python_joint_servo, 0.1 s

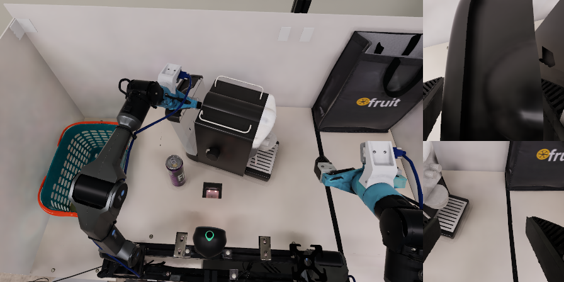R joints -3 41 -68 0 70 -3, 206 -291 493, 79 -2 -62, 1 -100 5, 93. L joints -15 100 -97 -9 56 6, 457 147 384, 54 -26 -80, -31 -95 10, 83. Camera -93 28 1072, 51 2 -86, 5 -100 1
right.servo_j([-0.055, 0.708, -1.181, 0.003, 1.218, -0.056])
right.gripper.move(0.093)
left.servo_j([-0.253, 1.745, -1.693, -0.165, 0.975, 0.103])
left.gripper.move(0.083)

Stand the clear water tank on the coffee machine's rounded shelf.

left.servo_j([-0.248, 1.658, -1.585, -0.171, 0.946, 0.112])
left.gripper.move(0.082)
